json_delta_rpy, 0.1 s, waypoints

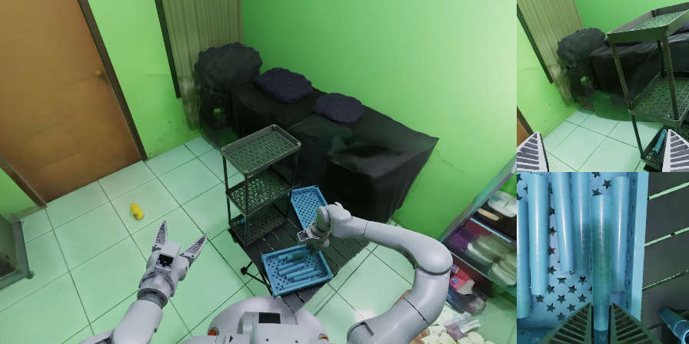R 472 -173 76, 9 3 -99, 93 37 10, 15. L 290 291 486, 94 -1 -34, -11 -96 -27, 119. Camera -125 59 1187, 70 2 -72, 5 -100 2

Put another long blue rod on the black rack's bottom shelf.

{"right": {"position": {"x": 0.6, "y": 1.2, "z": 20.7}, "rotation": {"roll": 0.3, "pitch": -0.7, "yaw": -0.4}, "grip": 0.07}}
